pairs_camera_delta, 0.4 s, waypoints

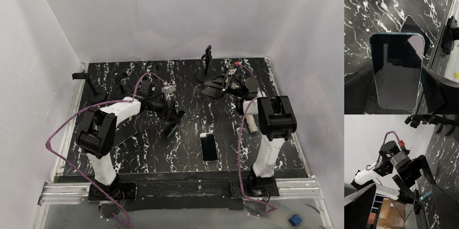R 152 -125 940, -94 -33 12, 2 29 96, 90. L 16 20 981, 88 22 42, 38 21 -90, 71. Camera 962, -2 -51 -86

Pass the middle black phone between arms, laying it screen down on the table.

R: position x=-1 y=+2 z=+0 rotation rx=-0.2 ry=+0.0 rz=-0.1 grip=+1 | L: position x=+8 y=-35 z=-44 rotation rx=-7.3 ry=+9.5 rz=-18.5 grip=-41
